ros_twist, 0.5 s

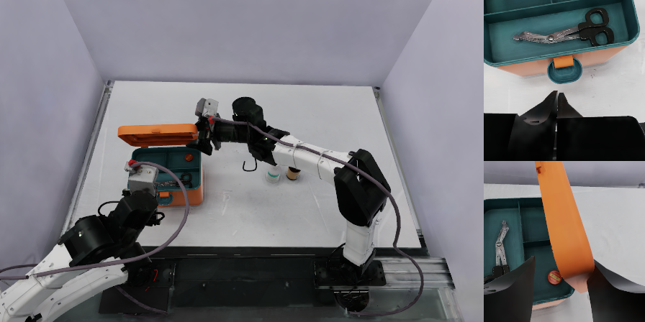R 329 155 241, 18 97 -17, 97 -15 16, 46. L 154 250 179, 83 -10 -54, -12 -99 0, 0. Camera -185 39 940, 52 -3 -85, -1 -100 3

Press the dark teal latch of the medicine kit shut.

right_twist: {linear: {x: -0.104, y: -0.023, z: -0.086}, angular: {x: -0.21, y: -0.96, z: 0.15}}
right_gripper: {position: 0.058}
left_twist: {linear: {x: 0.000, y: 0.000, z: 0.000}, angular: {x: 0.00, y: 0.00, z: 0.00}}
left_gripper: {position: 0.000}
